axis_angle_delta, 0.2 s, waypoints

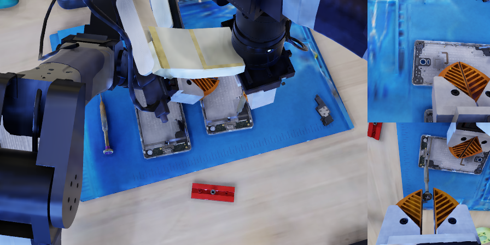R 273 -96 141, -3 -3 -100, 100 6 -4, 15. L 344 -58 18, -11 -82 -56, -99 8 7, 0. Camera 28 71 771, 32 -9 -94, -27 -96 0

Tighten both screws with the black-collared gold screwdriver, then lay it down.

right position: 0.4 0.0 1.3; rotation: 0.06 -0.07 1.00 22.9; gripper: 1.1
left position: 0.5 -0.8 0.0; rotation: -0.74 -0.61 -0.29 5.0
